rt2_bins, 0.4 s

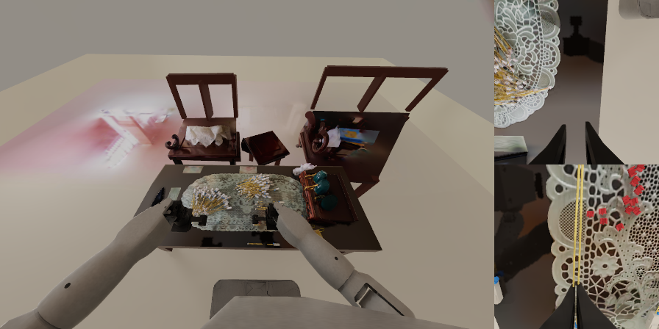R 427 -75 41, 0 0 -100, 100 0 0, 2. L 377 337 174, -1 0 -100, -100 2 1, 17. Base. Camera 158 59 914, 63 0 -78, 1 -100 0

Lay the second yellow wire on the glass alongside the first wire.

0 99 138 129 125 126 125 255 128 128 128 128 128 128 205 128 128 128
